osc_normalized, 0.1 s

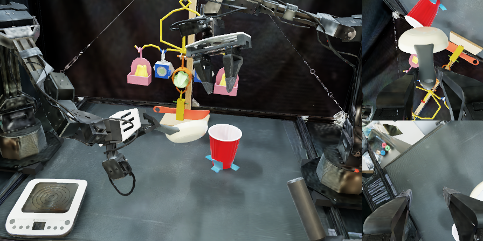R -105 -106 326, -54 -10 -83, 43 82 -38, 43. L -104 46 212, 70 -61 -38, 31 73 -60, 23. Camera -808 -98 618, 88 9 -47, 12 -99 4

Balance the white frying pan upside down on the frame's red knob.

[-0.021, -0.068, 0.044, -0.005, -0.004, -0.011, -0.36, 0.014, -0.001, 0.018, -0.062, 0.017, 0.021, 1.00]
